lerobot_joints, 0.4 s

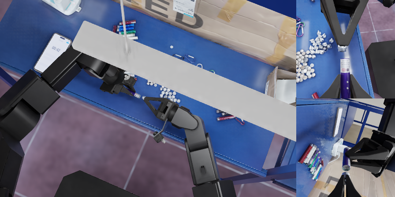R joints -39 23 52 -71 65 -10 -48, 487 3 130, 11 98 -18, -23 21 95, 2. L joints 52 -20 -43 56 51 -77 -53, 492 65 129, -8 -70 -71, -99 11 0, 12. Camera 207 -108 1387, 22 9 -97, 40 -92 1
{"right_j1.pos": -38.5, "right_j2.pos": 23.4, "right_j3.pos": 51.8, "right_j4.pos": -71.2, "right_j5.pos": 64.5, "right_j6.pos": -9.9, "right_j7.pos": -48.2, "right_grip.pos": 2, "left_j1.pos": 51.8, "left_j2.pos": -20.3, "left_j3.pos": -43.2, "left_j4.pos": 56.2, "left_j5.pos": 51.4, "left_j6.pos": -76.8, "left_j7.pos": -52.7, "left_grip.pos": 12}

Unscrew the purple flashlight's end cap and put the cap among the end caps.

{"right_j1.pos": -38.1, "right_j2.pos": 25.7, "right_j3.pos": 49.3, "right_j4.pos": -75.3, "right_j5.pos": 48.7, "right_j6.pos": 10.5, "right_j7.pos": -49.1, "right_grip.pos": 0, "left_j1.pos": 51.4, "left_j2.pos": -21.5, "left_j3.pos": -45.7, "left_j4.pos": 58.1, "left_j5.pos": 50.6, "left_j6.pos": -71.0, "left_j7.pos": -50.6, "left_grip.pos": 0}
